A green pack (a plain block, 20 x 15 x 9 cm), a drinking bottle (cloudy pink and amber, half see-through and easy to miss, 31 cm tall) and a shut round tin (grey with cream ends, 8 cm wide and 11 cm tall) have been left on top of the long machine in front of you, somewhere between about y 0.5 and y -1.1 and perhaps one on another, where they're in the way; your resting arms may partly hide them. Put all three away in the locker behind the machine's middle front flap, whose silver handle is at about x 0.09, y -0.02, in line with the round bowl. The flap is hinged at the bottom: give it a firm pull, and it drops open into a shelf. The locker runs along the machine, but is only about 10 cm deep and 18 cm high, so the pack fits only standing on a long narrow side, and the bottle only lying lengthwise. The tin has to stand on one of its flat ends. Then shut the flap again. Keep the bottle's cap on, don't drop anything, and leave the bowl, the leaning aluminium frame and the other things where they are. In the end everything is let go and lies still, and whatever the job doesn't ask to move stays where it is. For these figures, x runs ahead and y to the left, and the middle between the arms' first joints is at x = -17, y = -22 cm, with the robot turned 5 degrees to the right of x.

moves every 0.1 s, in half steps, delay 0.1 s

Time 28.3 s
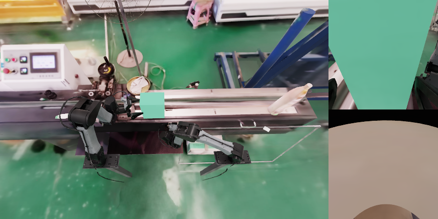C560 R519784382515521597599499485081 L462714380597510524524507403097

hold
hold
hold
hold
R500492500499498499518 L506502503500506500500
R501480499499500499518 L513502507500510500500
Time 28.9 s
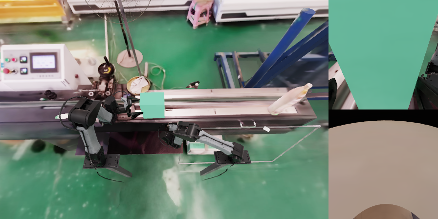C560 R520784382515522596599498485090 L463714380597510523523506403097

R495474470499492499516 L517502505500512500500
R482462447501488504500 L520500502503514500500
R469450443504486510500 L517498502506512500500
R460434434506482514500 L517498502506512500500
R458424432507476515500 L517500500506510500500
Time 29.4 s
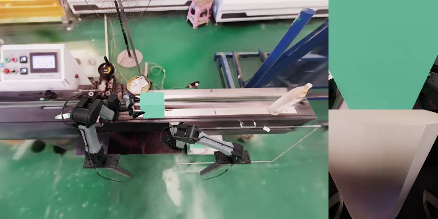C560 R523786372509525597599491493098 L466715381598511516515503401097

R450416430506472517500 L517500500506510500500
R446400440503478511500 L516500498506512500500
R448384450502486510500 L516500498504512501500
R447368457502492516500 L517498497507512501500
R448384470503496525500 L514496497508510500500
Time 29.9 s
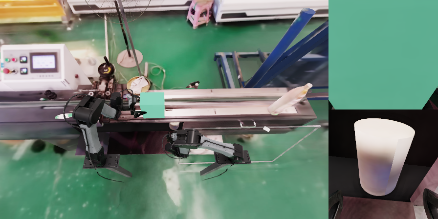C560 R520774359496526596599487508098 L470716381599512509509502400097

R464386471505500527500 L513498496508510500500
R482386472505504521500 L511500494506510500500
R488370469505506524500 L513500493507512498500
R477380475506506531500 L510498493507510498500
R485380480509508534500 L504498493504508499460
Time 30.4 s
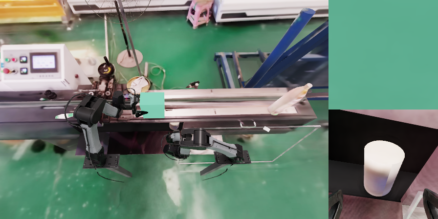C560 R520762355497529596598485508098 L472716381599512506506503400097

R504382482509508528500 L501498493504508499460
R514372483510510527500 L499498499504504499460
R500386486512508531500 L499498499504504499460
R506390497513510532500 L499498499504504499460
R526394505512512525500
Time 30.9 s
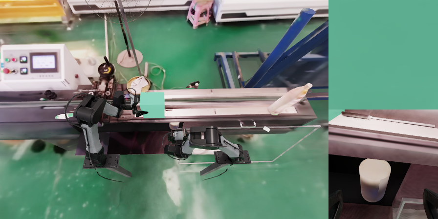C560 R526748352501528596599486503098 L473716380599512504504503400090

R540386513513516524500
R521398512513514527500
R530406523515516528500 L500486497507504498490
R544412532512520525500 L500474494508504497490
R559408540513522521500 L500462492510504496490
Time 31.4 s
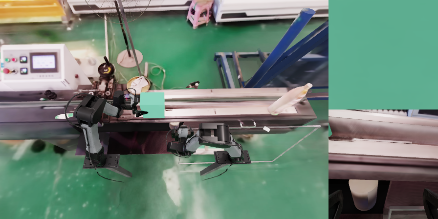C560 R534739355507526596599488496098 L473716380599512503503503400090

R539416532513518524500 L498460493510504496490
R542424532515518522500 L498450490513504496490
R552428536513520518500 L500438489514504494490
R567424542513524518500 L500428489515506493490
R549430533514520517500 L500428489515506493490
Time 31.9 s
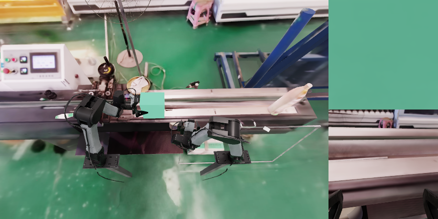C560 R545731363519525595598493482098 L472716380599513504503502400090

R550434532513520515500 L500420486518506493490
R560440533513522512500 L501412484521508490490
R573436540514526514500 L501404482525510488490
R554442530513520512500 L502410480524510490490
R554444527513520512500 L501410479521510490490
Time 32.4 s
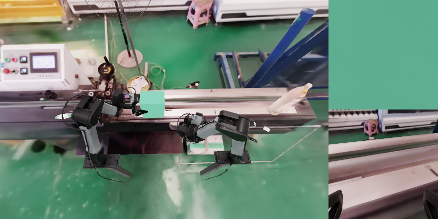C560 R558726370533524591594496467098 L472712380599513505505502400090

R561444528514522511500 L501412479521510490490
R576442534516526512500 L502410477521510490490
R556446526514520511500 L502414477521510490490
R558448523514520508500 L502414477521510490490
R564450523514522508500 L502416477520510491490
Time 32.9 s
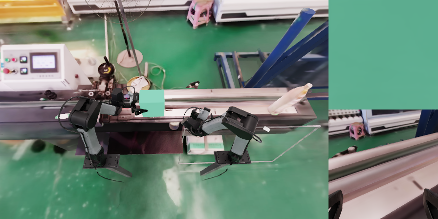C560 R570723376545523586589500454098 L472708380599513505505503400090

R581448525514526508500 L502414477518510490490
R561450517513520507500 L504416479521510490490
R561452514513520507500 L504416479521510490490
R570454514513522507500 L504416479521510490490
R584452517514526508500 L504414479521510490490
